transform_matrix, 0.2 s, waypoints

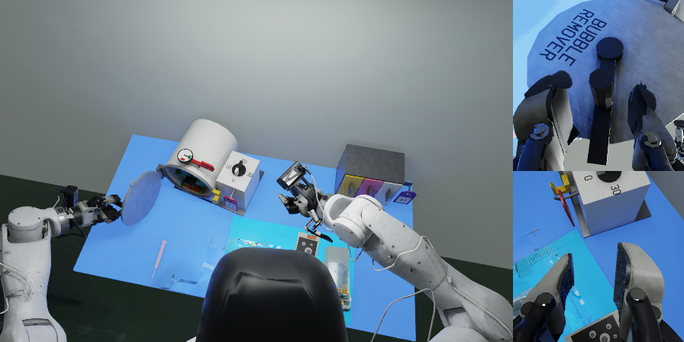R 481 -62 303, 53 63 -57, 77 -64 0, 32. L 482 459 147, 55 -64 -53, 48 -28 83, 42. Camera 64 4 1167, 48 2 -87, 5 -100 1
right matrix: 0.367 0.767 0.527 0.481 0.438 -0.642 0.629 -0.062 0.821 0.000 -0.572 0.303; gripper: 0.032
left matrix: 0.679 0.485 0.552 0.482 0.717 -0.276 -0.640 0.459 -0.158 0.830 -0.535 0.147; gripper: 0.042

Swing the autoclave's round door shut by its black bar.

left matrix: 0.676 0.487 0.553 0.491 0.719 -0.271 -0.640 0.447 -0.162 0.830 -0.534 0.139
